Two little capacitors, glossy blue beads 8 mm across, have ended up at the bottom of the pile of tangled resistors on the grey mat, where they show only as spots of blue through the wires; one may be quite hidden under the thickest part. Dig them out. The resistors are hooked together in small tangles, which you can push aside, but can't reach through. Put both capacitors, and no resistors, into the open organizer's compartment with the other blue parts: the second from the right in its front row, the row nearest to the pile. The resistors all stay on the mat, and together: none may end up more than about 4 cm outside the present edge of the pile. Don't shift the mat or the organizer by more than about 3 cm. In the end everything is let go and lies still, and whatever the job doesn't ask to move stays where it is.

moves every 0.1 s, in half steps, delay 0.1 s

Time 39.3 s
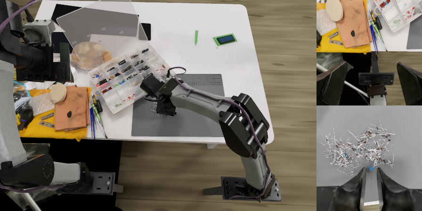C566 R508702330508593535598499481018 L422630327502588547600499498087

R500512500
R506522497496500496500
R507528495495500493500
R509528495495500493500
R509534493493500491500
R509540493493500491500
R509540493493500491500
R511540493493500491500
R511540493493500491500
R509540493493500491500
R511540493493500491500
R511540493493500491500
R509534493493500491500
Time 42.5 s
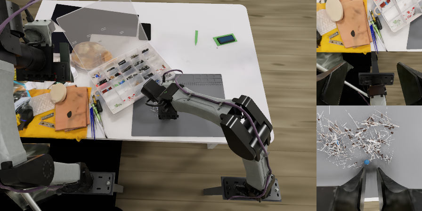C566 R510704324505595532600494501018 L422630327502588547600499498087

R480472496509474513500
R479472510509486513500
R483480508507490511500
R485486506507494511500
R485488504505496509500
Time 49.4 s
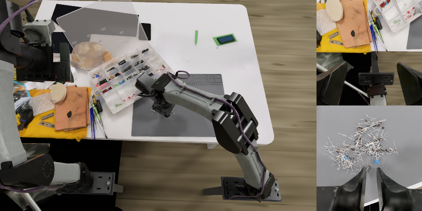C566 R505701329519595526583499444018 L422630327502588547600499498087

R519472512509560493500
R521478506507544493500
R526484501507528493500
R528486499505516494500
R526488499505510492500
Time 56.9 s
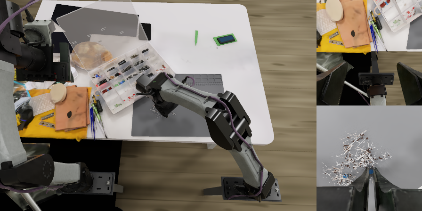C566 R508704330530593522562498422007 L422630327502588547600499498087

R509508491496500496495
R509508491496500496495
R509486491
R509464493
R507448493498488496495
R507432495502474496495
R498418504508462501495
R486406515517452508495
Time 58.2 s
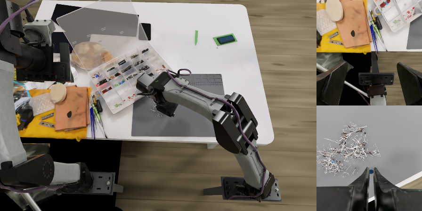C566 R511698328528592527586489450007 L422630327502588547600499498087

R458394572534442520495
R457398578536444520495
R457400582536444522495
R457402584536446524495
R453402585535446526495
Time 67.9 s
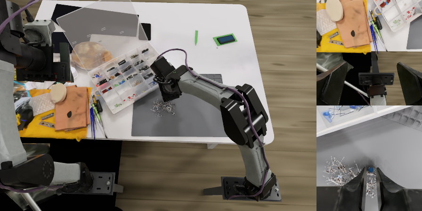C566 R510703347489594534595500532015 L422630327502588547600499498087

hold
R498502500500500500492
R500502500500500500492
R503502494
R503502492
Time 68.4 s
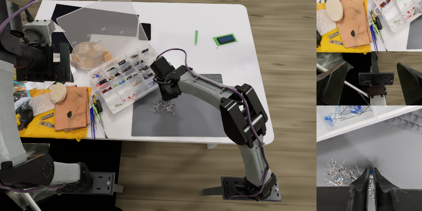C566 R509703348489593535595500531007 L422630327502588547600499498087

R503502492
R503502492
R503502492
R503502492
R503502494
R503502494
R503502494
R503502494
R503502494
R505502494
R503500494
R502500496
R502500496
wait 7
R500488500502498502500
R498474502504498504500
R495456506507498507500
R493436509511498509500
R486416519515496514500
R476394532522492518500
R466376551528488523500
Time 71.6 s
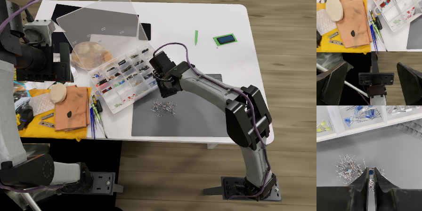C566 R505695350481591537592503539007 L422630327502588547600499498087

R460386576536482522500
R459390580536480522500
R454390590538478522500
R456402594538476520500
R460428592537478516500
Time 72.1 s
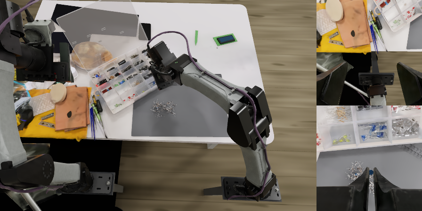C566 R499685356471585543587505550007 L422630327502588547600499498087

R462450590533478514500
R465462583529480511500
R467460579529482511500
R474462572527488511500
R477462566525492513500
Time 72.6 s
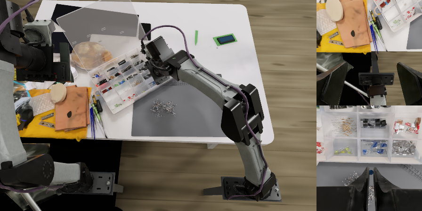C566 R496686362466583543580502559007 L422630327502588547600499498087

R481460562523494513500
R481460560521496512500
R483460561521498512500
R484460559521498512500
R486462555519498512500
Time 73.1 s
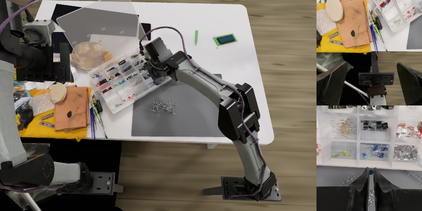C566 R495689363466584542579502561007 L422630327502588547600499498087

R486464555519498512500
R486464555519498512500
R486460557521498512500
R486454557521498512500
R486452557523500514500
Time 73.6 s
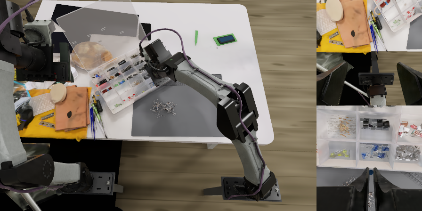C566 R495691362466585541579502562007 L422630327502588547600499498087

R486450557523500514500
R486450557523500514500
R488452555521500514500
R487454551519500512500
R486462539515498510500
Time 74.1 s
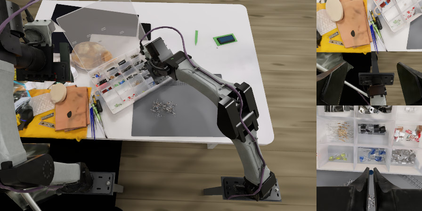C566 R495689366464582544579501561007 L422630327502588547600499498087

R488480519510498505500
R492500503
R496508496
R500510496
R500506496
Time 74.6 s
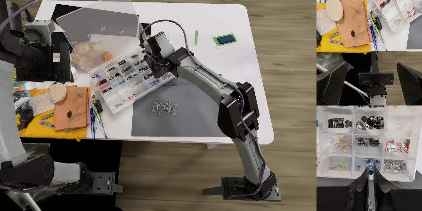C566 R493685370461578549579500562007 L422630327502588547600499498087

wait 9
R502518496496500498500
R504538496494500495500
R505554494491500493500
R505562492489500493500
R505560492491500493500
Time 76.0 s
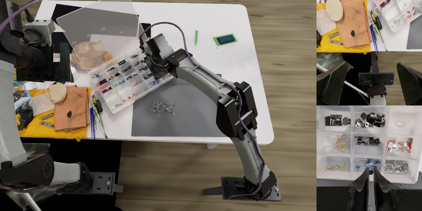C566 R494689370463580547579500562007 L422630327502588547600499498087

R505536494494500495500
R504526496494500497500
R505526494
R505532494494500495500
R505534494494500495500
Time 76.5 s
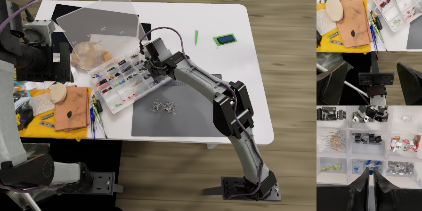C566 R494695370465582545579500562007 L422630327502588547600499498087

R505534494494500495500
R505530494494500495500
R505526494
R504522496
R504516496
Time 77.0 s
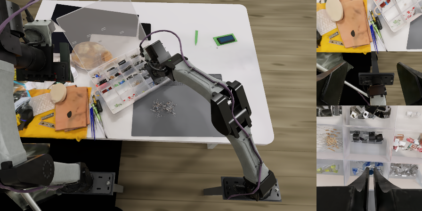C566 R494699369466584543579500562007 L422630327502588547600499498087

R502516496
R502516496
R502516496
R504516496
R502514496
R502512496
R502510496
R502508498
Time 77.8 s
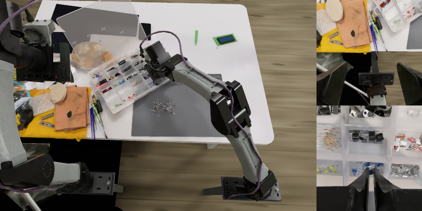C566 R495700369466584542579500562007 L422630327502588547600499498087

R502504498
R502504498
R502504498
R502504498
R502502498
R502502498
R502502498
R502502498
R502502498
R502502498
R502502498498500500509
R502502498498500500509
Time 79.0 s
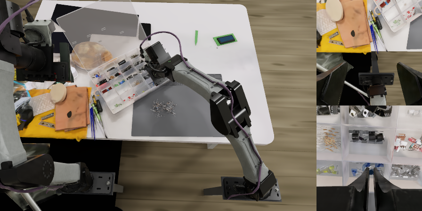C566 R495700369466584543579500562008 L422630327502588547600499498087

R502502498498500500506
R502502496
R500502496
R500502496
R500484498500500502500
R498466500504500504500
R496442502507500507500
R494420503511500509500
R494400501513502511500
R492382501512506515500
R491372491510514517500
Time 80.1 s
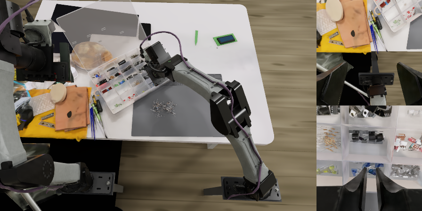C566 R495700369466584542579500562015 L422630327502588547600499498087

R483368486508520521500
R479378474502532522500
R476392463496538522500
R476404457492546519500
R480406460492552519500
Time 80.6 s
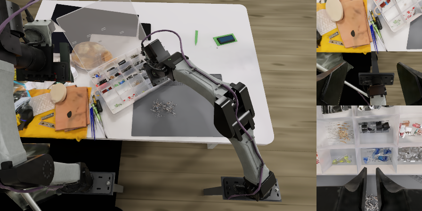C566 R493693362468585540585508551015 L422630327502588547600499498087

R484410458490556517500
R486412460492558515500
R485412468495560513500
R487418470497560512500
R489430471497562510500
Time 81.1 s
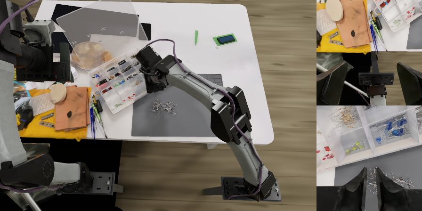C566 R491693351478591535596515523015 L422630327502588547600499498087

R495450467495562506500
R497462468498562502500
R499470470498562500500
R501480472500560498500
R503492474501560494500
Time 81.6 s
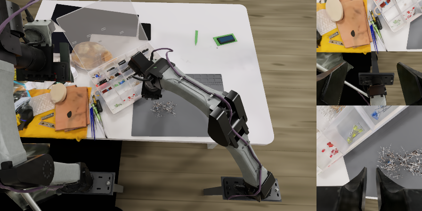C566 R489692342490594532598514490015 L422630327502588547600499498087

R507502475501560490500
R509510473501560488500
R513510473503558486500
R517506476508556485500
R516502484510550485500
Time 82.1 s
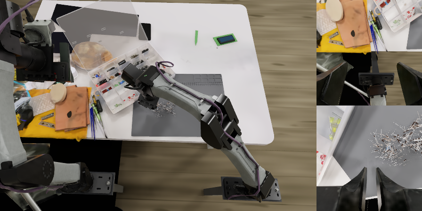C566 R489698334506596528591506459015 L422630327502588547600499498087

R517500490512542485500
R514494498511532489500
R516492502511522489500
R513488505511516491500
R510490505511512491500
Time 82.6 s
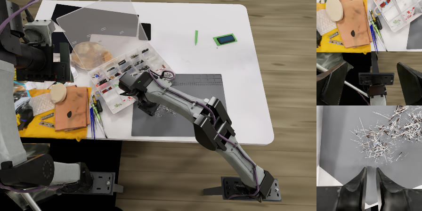C566 R490702330518595525581500442015 L422630327502588547600499498087

R508488505509508493500
R507490507509506493500
R507490507509504493500
R505486509509504493500
R507488507509504493500
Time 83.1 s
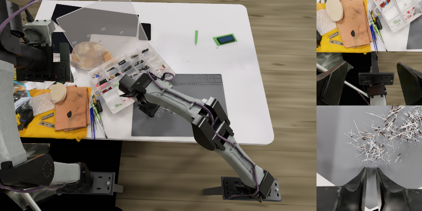C566 R491704329521595524580498439015 L422630327502588547600499498087

R507492507509504493500
R507492507509502493500
R507492507509502493500
R507490507509502493500
R507490507509502493500
R507492507509502493500
R507490507509502493500
R507492507507502493500
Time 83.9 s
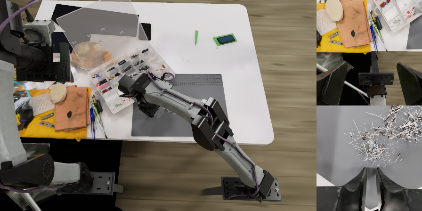C566 R491704329522594525579498439015 L422630327502588547600499498087

R507492507505502494500
R507492507
R506492505
R502494502
R498494502
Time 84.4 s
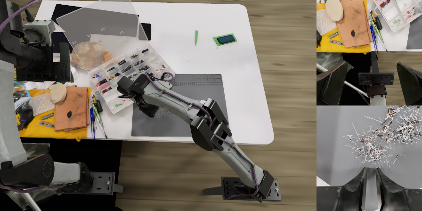C566 R492704330525593527579496439015 L422630327502588547600499498087

R498496502
R496496502
hold
R496498498
hold
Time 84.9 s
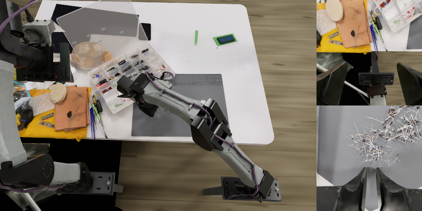C566 R492703330525593528579497438015 L422630327502588547600499498087

R500502496
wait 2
R500502496
hold
R507502507498502502500
R516502518498506502500
R524502525500508502500
R531502531500510500500
R529502533500510500500
R534500540502510498500
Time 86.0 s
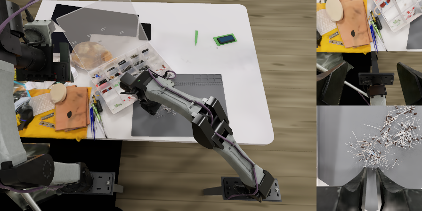C566 R493703332524594525577497436015 L422630327502588547600499498087

R543498549504512498500
R549500553506514497500
R550498556509512493500
R545492553513510493500
R535486546515508494500
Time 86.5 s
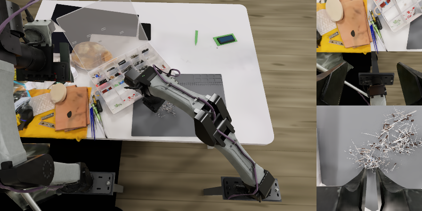C566 R496703335523595521574497432015 L422630327502588547600499498087

R518486524511502493500
R503488510509500493500
R497488506507500495500
R494488503507500495500
R494494499504500496500
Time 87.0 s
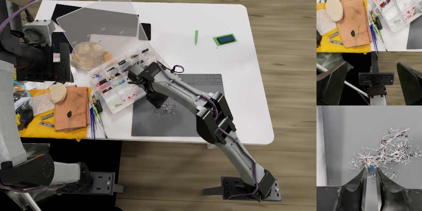C566 R498702339525594522572497430015 L422630327502588547600499498087

R498498498505500494500
R500498500504500496500
R500498502504500496500
R500498504504500496500
R500498504504500496500
R500498504
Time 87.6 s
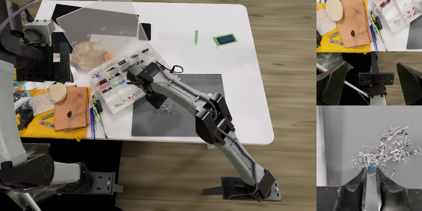C566 R498702338526594523572497430015 L422630327502588547600499498087

hold
hold
hold
hold
hold
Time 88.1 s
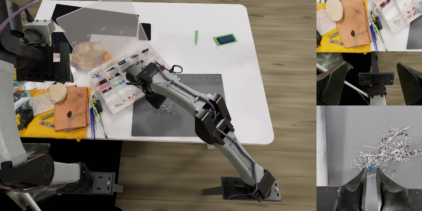C566 R498701338527593524572497430015 L422630327502588547600499498087

hold
R498506498
R497510494498500498500
R499516494
R501520494496498496500
R503518494
R504520496
R504520496
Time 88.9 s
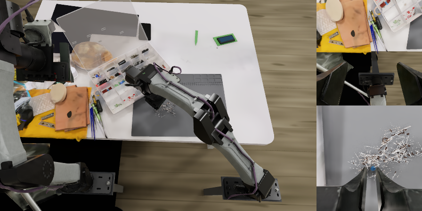C566 R498703338528593524572496431015 L422630327502588547600499498087

R504520496
R504520496
R504520496
R504520496
R504520496
R504518496
R504518496
R504518496
R504518496
R505518494
R504518496
R504518496
R504518496496500498519
R504518496496500498519
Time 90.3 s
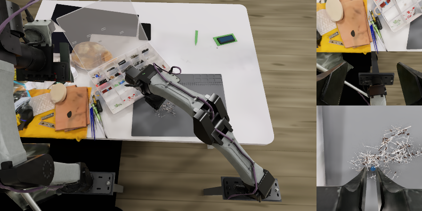C566 R498703338529593524572496431019 L422630327502588547600499498087

R500518498496500500512
R493520505
R493520507
R493520507
R491520507
R491520507
R491520507
R491520507
R491520507
R493520507
R491520507
R491520507
R491520507
R491520507
R491520507
R493520507
R491520507
R486516502500498504500
R480514496
R480514498
R477514493502496504500
R473514489499494506500
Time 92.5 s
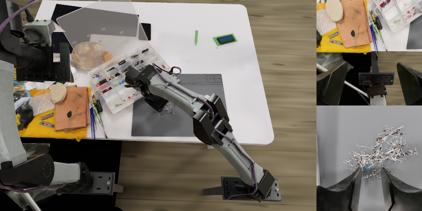C566 R499703336531592523572493431033 L422630327502588547600499498087

R469514485499494506500
R466514480497494508500
R464516476497494508500
R466516476495494508500
R472516481495496508500
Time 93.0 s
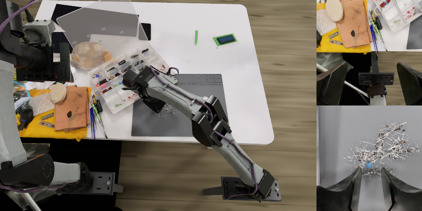C566 R497703335531591526574494433034 L422630327502588547600499498087

R478516484493498507500
R479516486493498507500
R479516486493498507500
R479514486493498507500
R479514486493498507500
R481514488493498507500
R481514488493498507500
R483512488493498507500
R485512486493498505500
R485512488493500505500
R485512488493498505500
R487512489493498505500
R487512489493498505500
R487512489493498505500
R487512489495498506500
R487512489495498506500
R487512489493498505500
R487512489493498505500
R485494490497498508500
R481476492499498512500
R476468495502498514500
R472458497504498519500
R464460498506496521466
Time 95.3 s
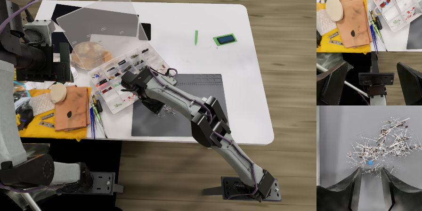C566 R496703335530592527575495434034 L422630327502588547600499498087

R463458504510496519466
R459466512512496521483
R463466522518496520500
R475464527518498516500
R475470527517498514500
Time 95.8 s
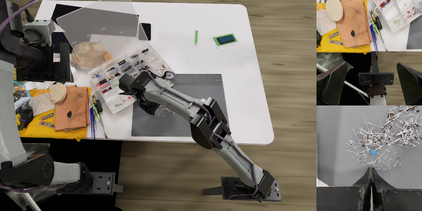C566 R492704332525594525577497436000 L422630327502588547600499498087

R473476525517498514500
R473480525515498514500
R473486525515498512500
R475490525513498511500
R475492525513500511500
